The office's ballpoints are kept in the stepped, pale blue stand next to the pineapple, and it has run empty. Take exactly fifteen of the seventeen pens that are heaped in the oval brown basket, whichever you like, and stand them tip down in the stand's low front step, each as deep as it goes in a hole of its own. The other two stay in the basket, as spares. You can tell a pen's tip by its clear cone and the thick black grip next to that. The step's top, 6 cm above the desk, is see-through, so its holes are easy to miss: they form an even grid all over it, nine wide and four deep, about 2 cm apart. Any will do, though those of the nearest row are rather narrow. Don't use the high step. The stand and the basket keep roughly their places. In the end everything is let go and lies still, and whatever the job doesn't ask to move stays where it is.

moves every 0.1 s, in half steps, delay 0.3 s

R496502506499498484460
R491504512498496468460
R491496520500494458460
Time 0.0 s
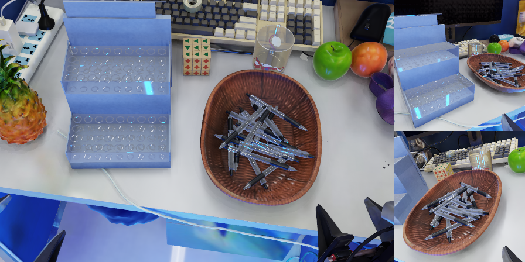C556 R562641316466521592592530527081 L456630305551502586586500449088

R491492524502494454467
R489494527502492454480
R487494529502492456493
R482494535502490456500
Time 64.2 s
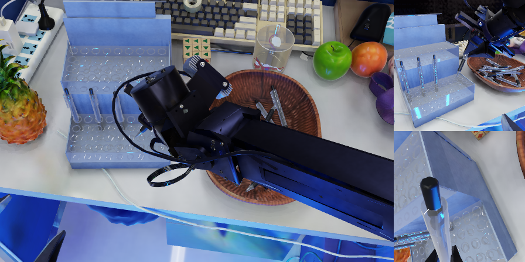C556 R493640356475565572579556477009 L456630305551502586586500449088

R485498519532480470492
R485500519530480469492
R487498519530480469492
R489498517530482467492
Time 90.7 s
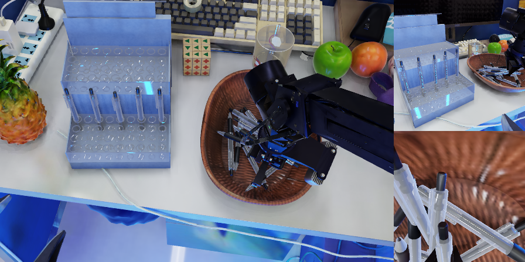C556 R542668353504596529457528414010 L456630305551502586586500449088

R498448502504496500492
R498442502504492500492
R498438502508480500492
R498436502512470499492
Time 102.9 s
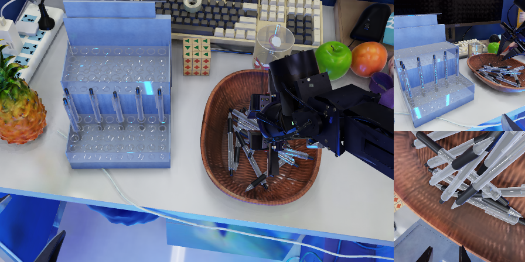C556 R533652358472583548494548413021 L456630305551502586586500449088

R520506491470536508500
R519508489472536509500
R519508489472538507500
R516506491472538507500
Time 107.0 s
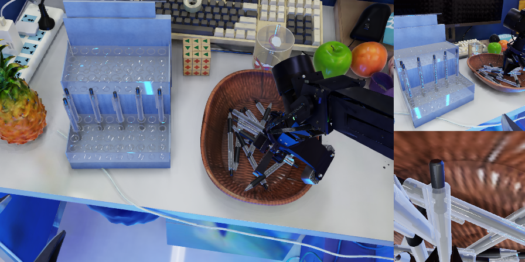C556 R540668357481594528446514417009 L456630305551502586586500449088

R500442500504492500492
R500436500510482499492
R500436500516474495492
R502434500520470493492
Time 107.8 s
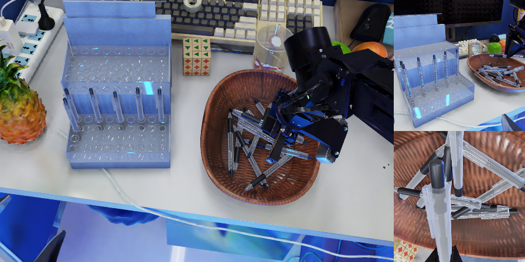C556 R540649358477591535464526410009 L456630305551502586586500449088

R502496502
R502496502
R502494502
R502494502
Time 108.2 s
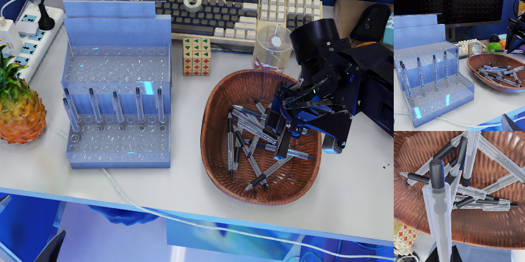C556 R540647358476590536468528410009 L456630305551502586586500449088

R502496502
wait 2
R490494501510488497492
R480490501520476491492
R470486502525470487492
R466486504527468485492
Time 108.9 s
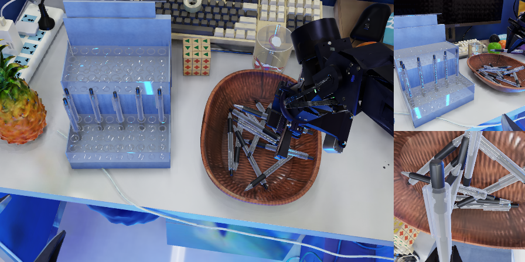C556 R540647358475589537470530409009 L456630305551502586586500449088

R460486504529470485492
R452484502529470485492
R444482503529470483492
R438482503529472481492
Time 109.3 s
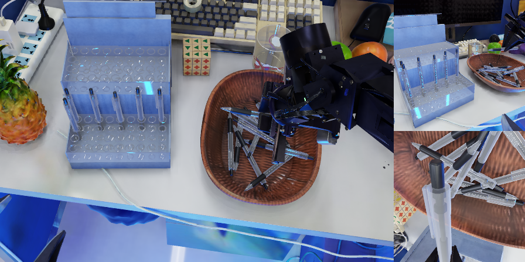C556 R533644358473585546491545411009 L456630305551502586586500449088

R436484503529472481492
R436486501529474479492
R436490503529476479492
R436494503529476477492
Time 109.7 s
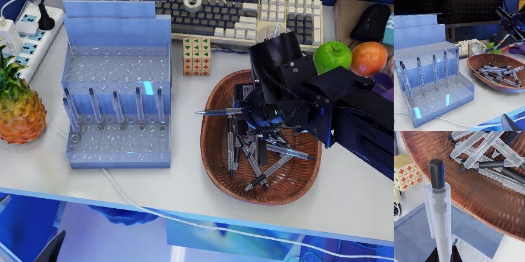C556 R519640357471577556516562423009 L456630305551502586586500449088

R434492505529476477492
R434490505531476478492
R434490505531478478492
R434490505531478476492
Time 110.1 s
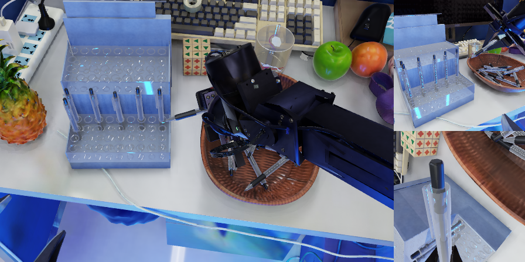C556 R508639356471572563534569437009 L456630305551502586586500449088

R436492505531480476492
R438494505531480476492
R442496505531482474492
R446494505531482474492
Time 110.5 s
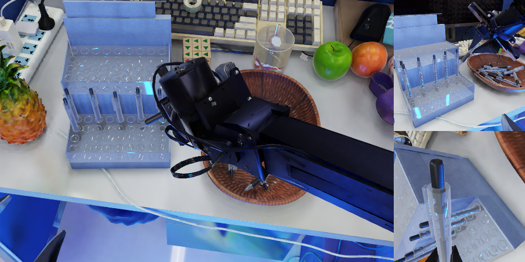C556 R495638356470564570554572457009 L456630305551502586586500449088

R452494506531482474492
R456494506531484474492
R458496506531484474492
R460496506531484472492
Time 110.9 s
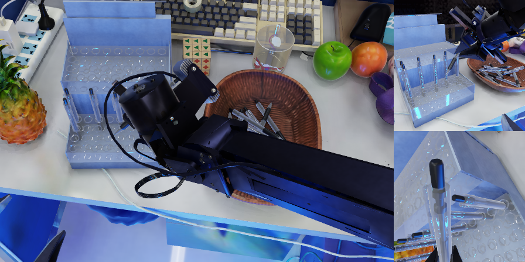C556 R484638356469555578572567481009 L456630305551502586586500449088

R464494508531486472492
R466494508533488472492
R470494506533488472492
R472496507532488470492
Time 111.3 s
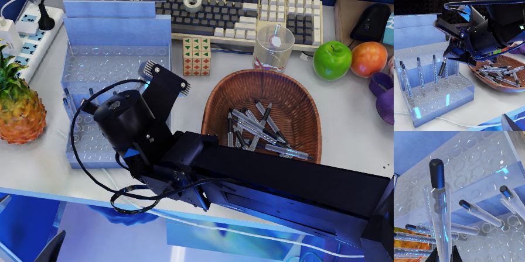C556 R477638356469548582583556498009 L456630305551502586586500449088

R474496507532490470492
R476498507532492470492
R478496505532492470492
R478494505532492470492
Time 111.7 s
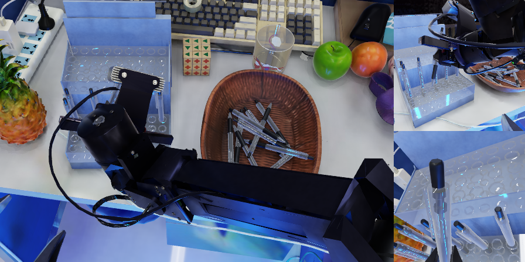C556 R472638357470537588591538515009 L456630305551502586586500449088

R482494507530494469492
R482496507530494469492
R484496507523496479492
R484496505515498489492
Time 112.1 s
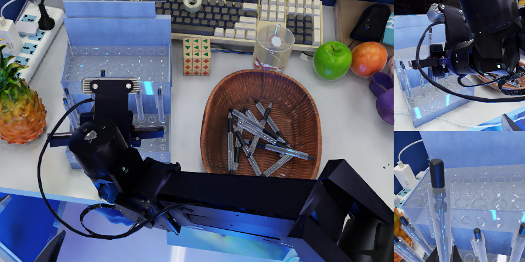C556 R468639358470527591595515527009 L456630305551502586586500449088

R486496505510500495492
R486500505506502498492
R488504507
R490502505
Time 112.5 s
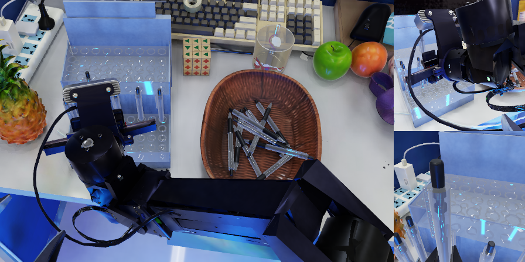C556 R465639360470521593595501530009 L456630305551502586586500449088

R496502502
hold
hold
hold
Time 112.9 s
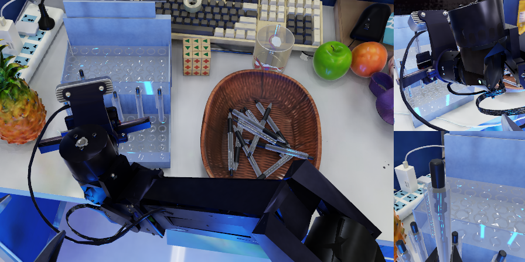C556 R464639361471520593595501530009 L456630305551502586586500449088

R500508502
R498512506500500500492
R498512506
R500512504
R498512502
R498508502
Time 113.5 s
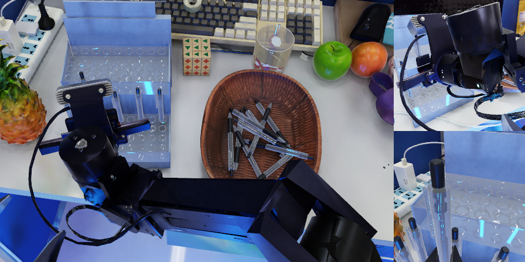C556 R464641361471521594596500529009 L456630305551502586586500449088

R498512500
R500514500
R500518500
R498518500
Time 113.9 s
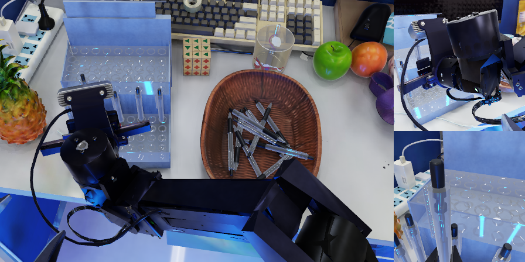C556 R464643361472520594596500529009 L456630305551502586586500449088

R498518502
R498518502
R498518500
R498518500
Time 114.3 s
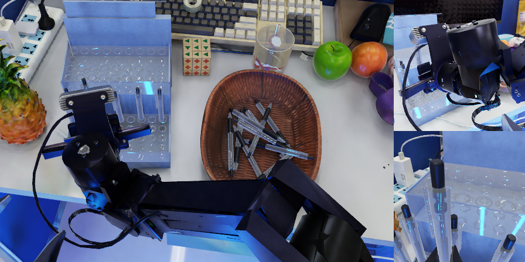C556 R464646361472520594596500529009 L456630305551502586586500449088

R498516500
R500512500
R500512500
R498514500
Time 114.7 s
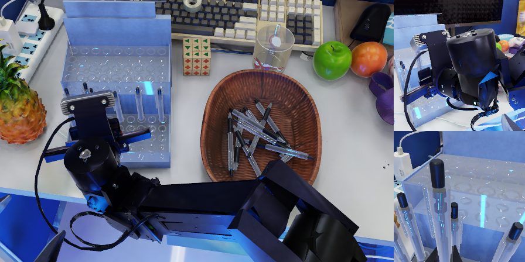C556 R463649362471520594596500529009 L456630305551502586586500449088

R498518500
R500520500
R500516500
R500516502
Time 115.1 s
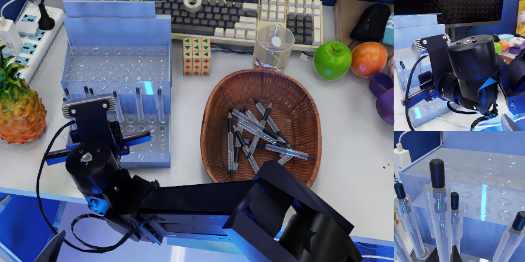C556 R463651362471521594596500529009 L456630305551502586586500449088

R498518502
R498518500
R500516500
R498508500
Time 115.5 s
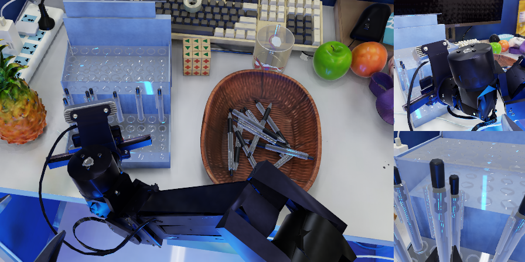C556 R463654362471521594596500529009 L456630305551502586586500449088

R500504500500500500514
R500502500500500500513
R500502500500500500509
hold
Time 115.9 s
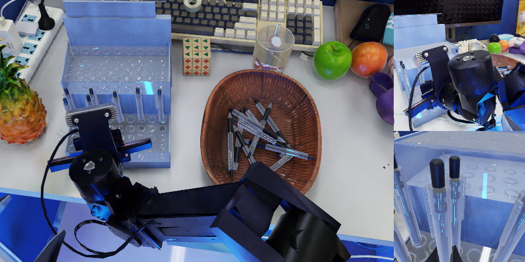C556 R463656362472521594596500529011 L456630305551502586586500449088

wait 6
R504492494
R509484486
R521474477490498492500
R531462474483496485500
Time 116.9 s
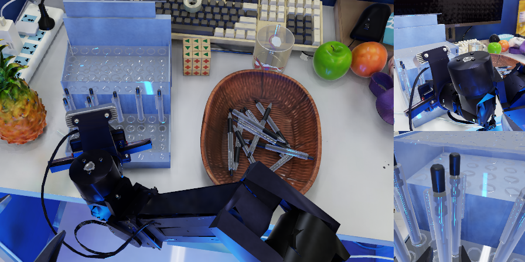C556 R464657361472521594596500529021 L456630305551502586586500449088

R549466474477494479500
R563480475475494477500
R561492481479496481500
R563494487481494483500
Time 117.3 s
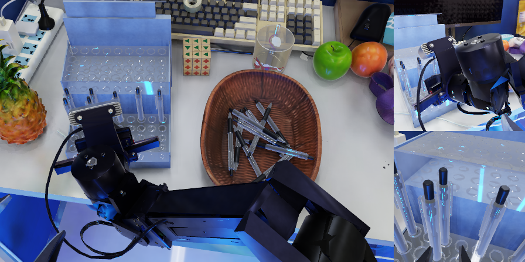C556 R469651357472531591595494532021 L456630305551502586586500449088

R569496489479492483500
R575494492479492481500
R548496492487494487500
R546502492485494487500
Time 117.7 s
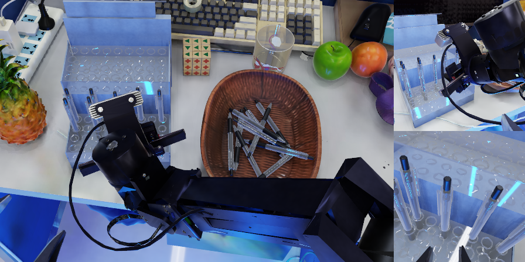C556 R482648355474546585593487536021 L456630305551502586586500449088

R560504493481492485500
R578500498479492481500
R552500497487494487500
R548506494485490487500
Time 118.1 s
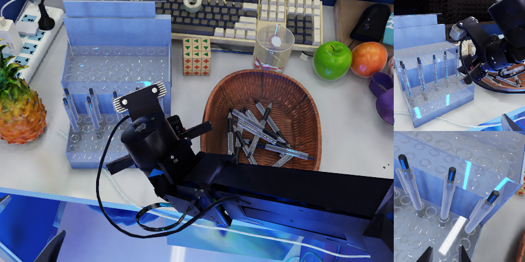C556 R493647354475556579590483540021 L456630305551502586586500449088

R558508495481488485500
R578506502479490483500
R578508502477488481500
R574510502473484481500
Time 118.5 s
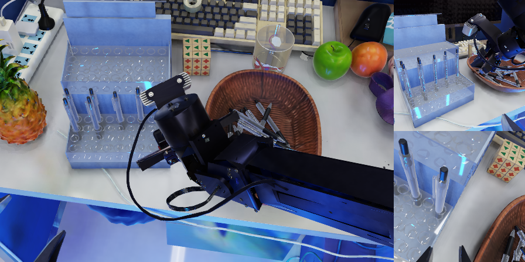C556 R504647355477565572587480546021 L456630305551502586586500449088

R556506501477486485500
R554506501475484483500
R556510503471480481500
R558516505467478478500
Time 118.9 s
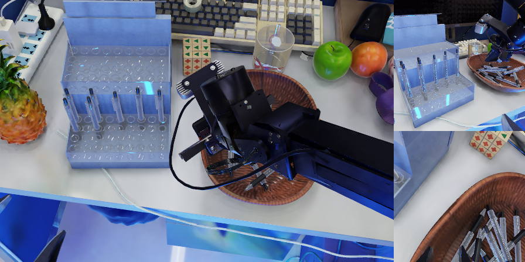C556 R519648358482577561582477553021 L456630305551502586586500449088

R556520501463478478500
R544518498463476480500
R536516496463478482500
R523514489475484487500
